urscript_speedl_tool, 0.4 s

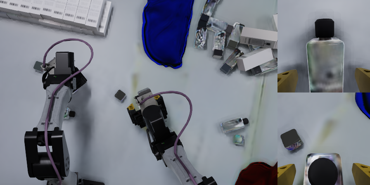R 16 1200 186, -30 65 69, 92 0 40, 71. L -256 1225 254, -16 97 19, 77 1 63, 71. Camera 1259, 0 98 18, 100 0 0

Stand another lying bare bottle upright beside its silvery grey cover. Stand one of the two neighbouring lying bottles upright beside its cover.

speedl(in_tool([-0.010, -0.001, -0.063, -0.05, -0.05, 0.14]), a=5) # right
rq_move(61) # right
speedl(in_tool([0.006, 0.000, -0.033, 0.00, -0.01, 0.00]), a=5) # left
rq_move(61) # left
